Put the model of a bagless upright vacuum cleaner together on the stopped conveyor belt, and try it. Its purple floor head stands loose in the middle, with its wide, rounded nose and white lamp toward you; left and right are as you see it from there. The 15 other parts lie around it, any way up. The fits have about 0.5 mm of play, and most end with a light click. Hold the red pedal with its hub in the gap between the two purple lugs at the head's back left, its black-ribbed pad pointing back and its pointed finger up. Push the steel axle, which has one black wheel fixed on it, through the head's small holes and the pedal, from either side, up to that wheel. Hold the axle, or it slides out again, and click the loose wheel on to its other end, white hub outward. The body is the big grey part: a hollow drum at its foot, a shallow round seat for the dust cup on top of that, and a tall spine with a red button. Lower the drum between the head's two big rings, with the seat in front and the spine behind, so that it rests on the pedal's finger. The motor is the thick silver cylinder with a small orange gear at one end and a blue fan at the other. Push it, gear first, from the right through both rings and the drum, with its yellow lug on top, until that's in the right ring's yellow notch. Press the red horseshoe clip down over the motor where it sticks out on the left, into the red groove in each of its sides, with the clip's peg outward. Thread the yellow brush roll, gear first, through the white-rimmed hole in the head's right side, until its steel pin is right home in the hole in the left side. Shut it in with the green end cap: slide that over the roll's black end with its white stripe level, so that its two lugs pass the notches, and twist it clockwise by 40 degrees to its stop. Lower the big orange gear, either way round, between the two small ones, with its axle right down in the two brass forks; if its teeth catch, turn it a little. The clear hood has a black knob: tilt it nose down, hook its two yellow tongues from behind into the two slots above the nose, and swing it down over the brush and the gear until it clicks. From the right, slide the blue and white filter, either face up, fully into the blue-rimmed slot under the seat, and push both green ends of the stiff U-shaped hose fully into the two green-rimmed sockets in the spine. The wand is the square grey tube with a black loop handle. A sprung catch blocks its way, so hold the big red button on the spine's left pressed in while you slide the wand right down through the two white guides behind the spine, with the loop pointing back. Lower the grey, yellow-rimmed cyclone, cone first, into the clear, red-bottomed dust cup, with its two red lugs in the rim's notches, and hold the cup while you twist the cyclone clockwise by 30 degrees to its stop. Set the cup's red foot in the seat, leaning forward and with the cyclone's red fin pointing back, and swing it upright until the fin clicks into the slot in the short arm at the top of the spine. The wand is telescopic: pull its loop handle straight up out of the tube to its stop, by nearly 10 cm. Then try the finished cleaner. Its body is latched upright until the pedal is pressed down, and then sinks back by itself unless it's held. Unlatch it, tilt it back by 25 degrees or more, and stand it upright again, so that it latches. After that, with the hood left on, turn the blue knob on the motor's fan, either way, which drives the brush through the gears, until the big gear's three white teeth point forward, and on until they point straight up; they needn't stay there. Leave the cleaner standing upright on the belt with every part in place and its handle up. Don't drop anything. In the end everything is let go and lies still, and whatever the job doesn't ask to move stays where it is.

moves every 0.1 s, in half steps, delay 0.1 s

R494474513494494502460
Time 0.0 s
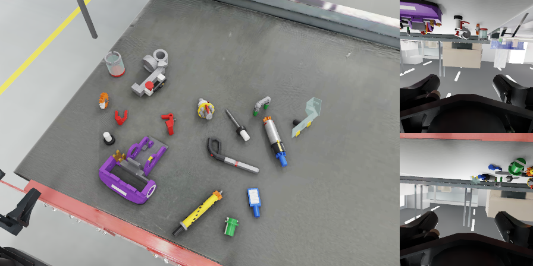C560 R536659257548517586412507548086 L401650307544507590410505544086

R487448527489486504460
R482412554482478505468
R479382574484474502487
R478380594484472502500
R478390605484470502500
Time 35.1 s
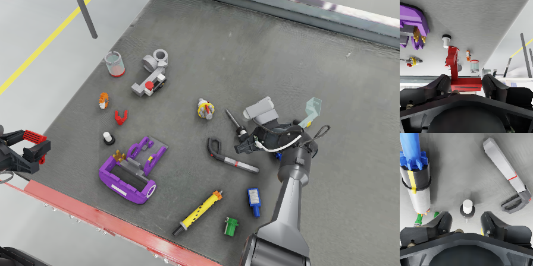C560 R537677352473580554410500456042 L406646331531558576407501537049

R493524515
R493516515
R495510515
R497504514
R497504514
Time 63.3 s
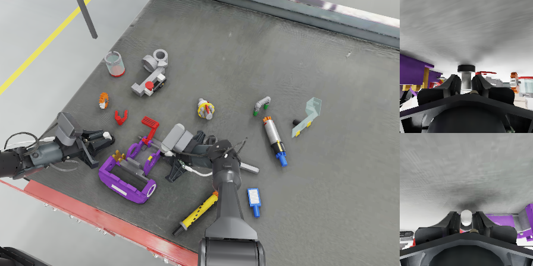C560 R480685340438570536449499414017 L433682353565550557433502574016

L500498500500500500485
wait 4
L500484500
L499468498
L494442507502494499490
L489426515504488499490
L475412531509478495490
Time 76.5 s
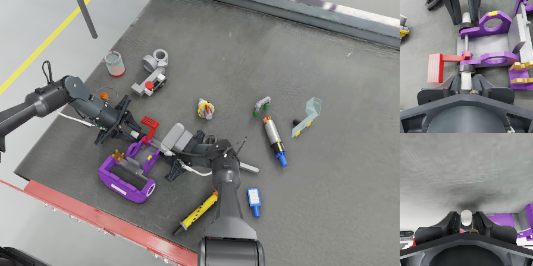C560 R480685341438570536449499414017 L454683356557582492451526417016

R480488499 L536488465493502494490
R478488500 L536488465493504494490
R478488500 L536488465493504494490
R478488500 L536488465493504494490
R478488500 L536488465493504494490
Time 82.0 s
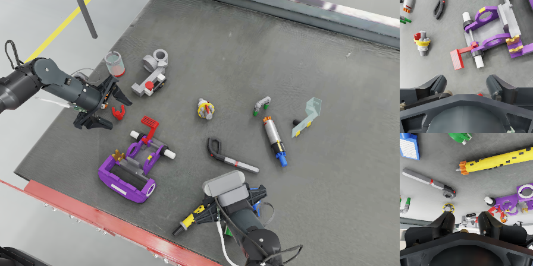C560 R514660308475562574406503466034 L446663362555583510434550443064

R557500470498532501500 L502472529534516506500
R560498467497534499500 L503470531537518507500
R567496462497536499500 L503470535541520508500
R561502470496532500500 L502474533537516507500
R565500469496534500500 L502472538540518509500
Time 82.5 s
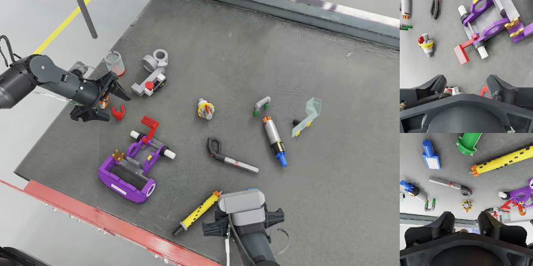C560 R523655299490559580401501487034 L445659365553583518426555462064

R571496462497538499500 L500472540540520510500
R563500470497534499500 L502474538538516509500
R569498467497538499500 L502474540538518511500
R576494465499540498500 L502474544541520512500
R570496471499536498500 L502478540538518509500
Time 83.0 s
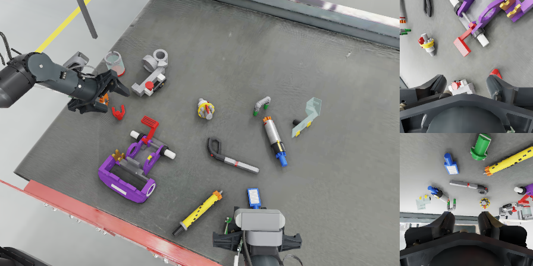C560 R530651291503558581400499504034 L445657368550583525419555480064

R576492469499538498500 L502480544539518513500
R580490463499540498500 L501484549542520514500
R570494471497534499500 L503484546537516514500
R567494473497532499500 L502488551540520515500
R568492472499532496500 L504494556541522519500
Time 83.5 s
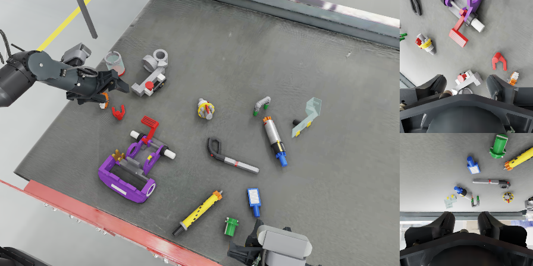C560 R540647281521557579404497527034 L444654372547582533413550502064

R562494483500526496500 L502502561545526523500
R551496498500518496500 L503506565546528525500
R540502509498512494500 L503508565544528526500
R537504512498508494500 L505510564542528525500
R535502513498508494500 L506514562540526526500
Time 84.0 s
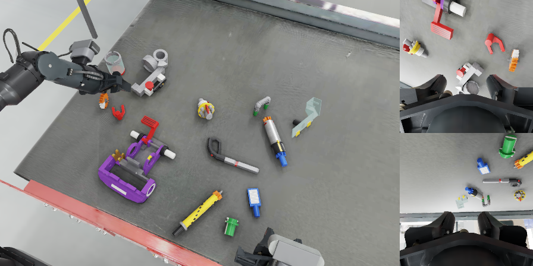C560 R543646277527558577406496535034 L443658379542582539410533527064

R535500514500508494500 L506516560539526524500
R533496513500508494500 L507518557537526524500
R528494511502506493500 L507520557537526524500
R517494506500504496500 L509526557535526523500
R508496503 L508530555532526522500
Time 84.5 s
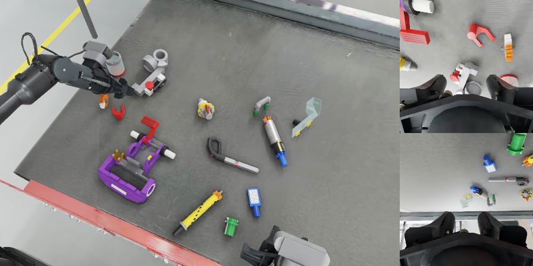C560 R546646278531557576407499538034 L443666385537583541412517545064

R503498503 L509516546528518517500
L509512541524514512500
L513506540523510509500
L513504540522510507500
L512504538522510507500
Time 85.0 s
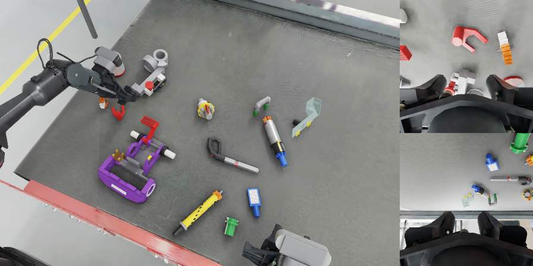C560 R547646279531556576407500538034 L443675388534585541416507554064

L512494536521508505500
L512490536520506503500
L513488536520504501500
L513488536520504501500
L513492534520504501500
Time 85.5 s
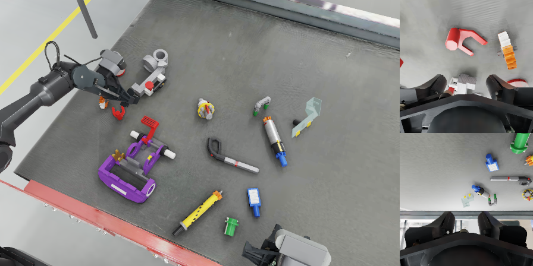C560 R547646279531557576407500538034 L444679389533586540418505557064

L513490534520504501500
L512484532520504501500
L511478530519502499500
L509474529521502499500
L509474529522502500500
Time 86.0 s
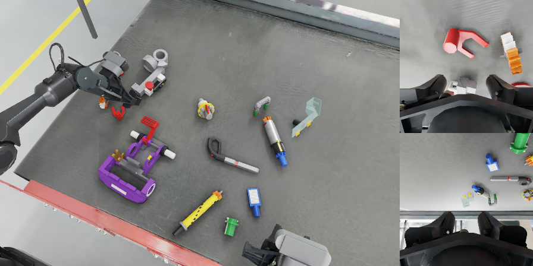C560 R547646279531557576407500538034 L445681390533586539418505557064

L509474529522504500500
L508474527520504501500
L506478521517502500500
L504482516513502499500
L502486510508500499500
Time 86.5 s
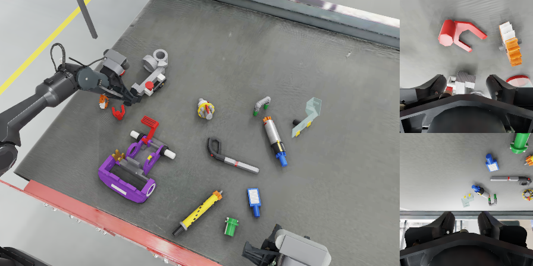C560 R547646279531557576407500538034 L446680393533583544418501558064

L501490504
L501492502
L500494500
L500496500
hold
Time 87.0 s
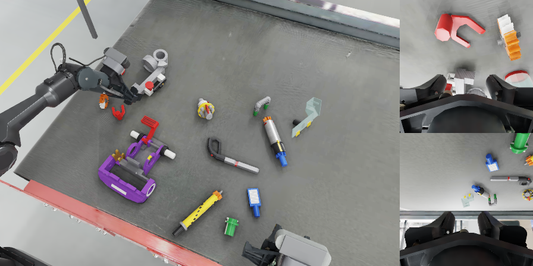C560 R547646279531557576407500538034 L446679394533582546419500558064

hold
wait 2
L505514502497500499500
L508524505496502500500
L511526507
L511530507
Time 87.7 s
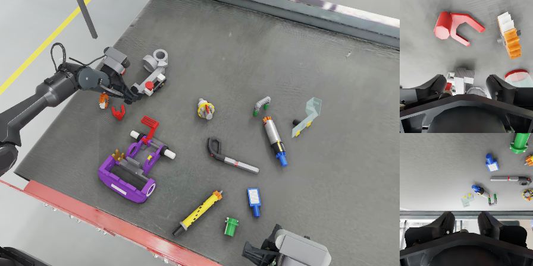C560 R547646279531557576407500538034 L446679394533582547419500558064

L511528507
L511524507
L511520507
L511520507
L512520508
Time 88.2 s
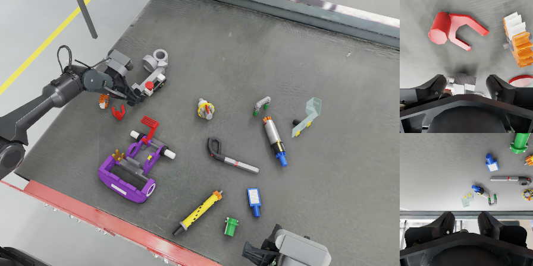C560 R547646279531557576407500538034 L447683396533583545419500559064

L509518507
L508512505
L506506504
L505504502
L505504502
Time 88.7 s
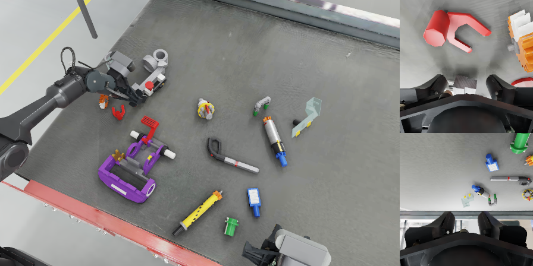C560 R547646279531557576407500538034 L448685396533583545419500559064

L505504502
L504504500
L502504499
hold
L502502499498500501460
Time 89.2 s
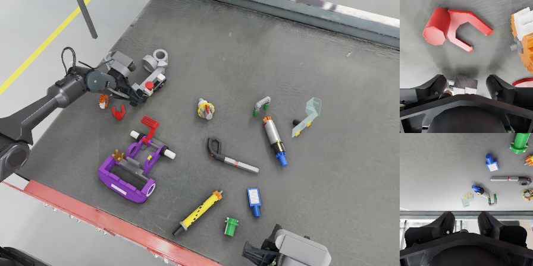C560 R547646279531557576407500538034 L449686397534583545419501559064

L500500500498500501460
L499500498498500501460
L499500496498500501460
L499500496498500501460
L499500496498500501460
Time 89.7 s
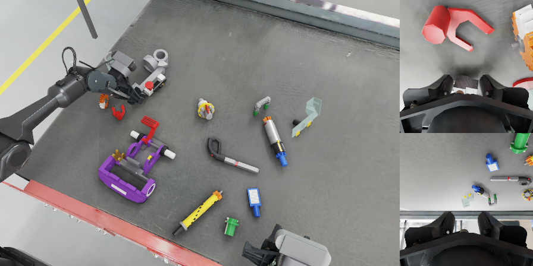C560 R547646279531557576407500538034 L449686397534583545419501559042

hold
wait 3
R500500500500500500522 L501474502502500499490
R500500500500500500522 L502446506506500498490
R500500500500500500510 L507428502509504501490
L513412499516508503490
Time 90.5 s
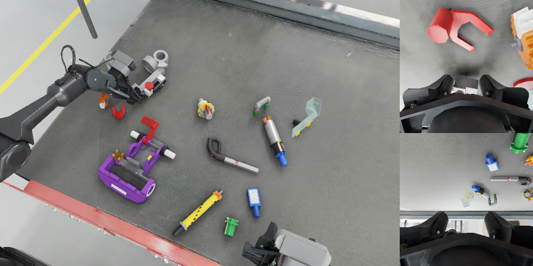C560 R547646279531557576407500538055 L449684396533584543420501560042

L524406495524516508490
L532406490530524512490
L536414487534530517490
L537420484535534519490
L533428481533534520490
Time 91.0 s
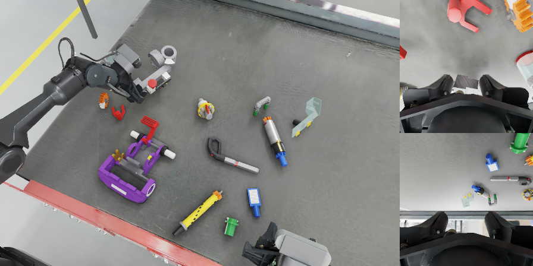C560 R547646279531557576407500538055 L454671391532583546432486572042

L531434480533534520490
L531436480533532520490
L531436480533532520490
L531434480535532519490
L529434480535532519490
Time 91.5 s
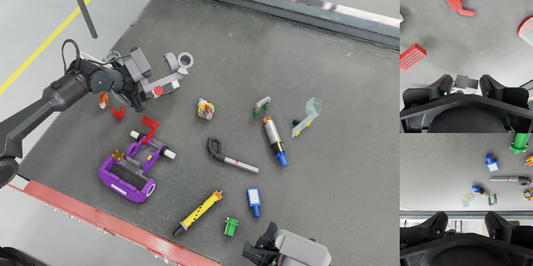C560 R547646279531557576407500538055 L460665384531581549452468582042

L529436480535532519490
L530438482534532517490
L532440482534532517490
L530440482534530517490
L529442480534530517490
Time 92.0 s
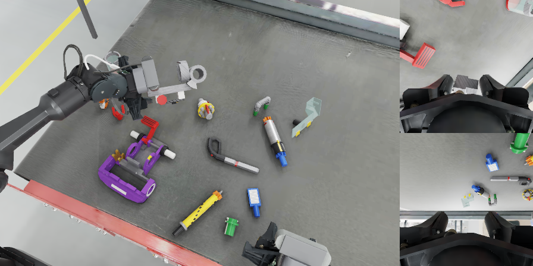C560 R547646279531557576407500538055 L465657376530579554481449584042

L529442480536530516490
L528442479537532518490
L530444478537534518490
L530444478535534519490
L531446475536534521490
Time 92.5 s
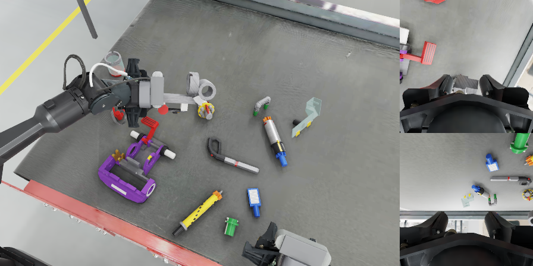C560 R547646279531557576407500538055 L469650368531575559509436576042

R494500502499504509500 L531448473536534521490
R488500507499506515500 L528450472536534523490
R478500510497510527500 L527452470536534523490
R473504513493512533500 L525454471536534523490
R479506508493510526500 L520464486528524513490
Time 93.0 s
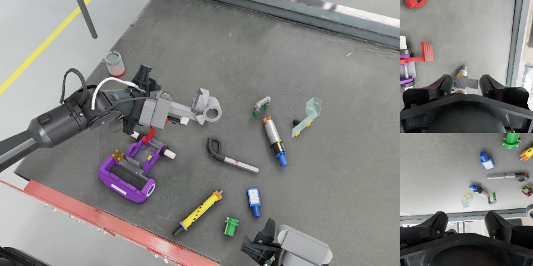C560 R545645281528560575410490542055 L473644359532571563538429559042

R481506505492512524500 L519466488526524512490
R481506505492510524500 L520468490525522510490
R479506508492512524500 L521468488526522512490
R486506503494508517500 L519472495522516507490
R490504502494506513500 L518474497519514506490
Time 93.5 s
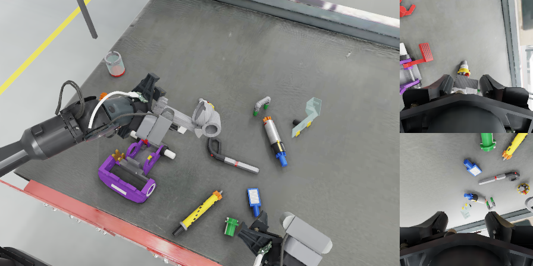C560 R541646283523567570416477550055 L475641355534568565552429548042

R492504501493506511500 L515478499519514504490
R490504502494506513500 L516478496519514506490
R488504502494506513500 L516478496519514506490
R490504502494506513500 L518476497519516506490
R491504499495504510500 L517478500519514504490
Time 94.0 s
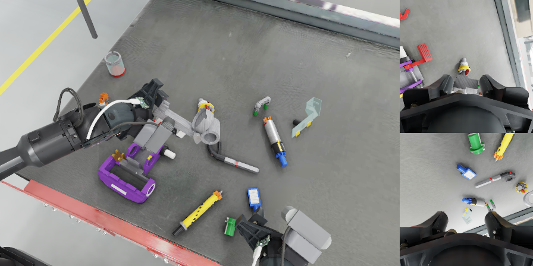C560 R539646284519571567422470555055 L476639352535567566559430539042

R495504498496502506500 L515480505516510503490
R497504497 L514482508515506499490
R499502496 L512484510512504498490
R500502496 L511484513511504496490
R500504494 L511486513509504496490
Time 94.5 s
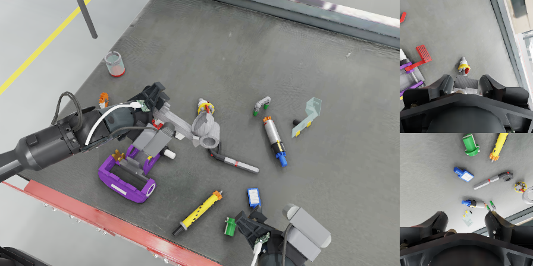C560 R538646285518573566424467556055 L476638350536566566563431535042

R500504494 L511484513509504496490
R500504496 L509488512507502497490
R500502496 L505492509506502498490
L505496507
L504498505
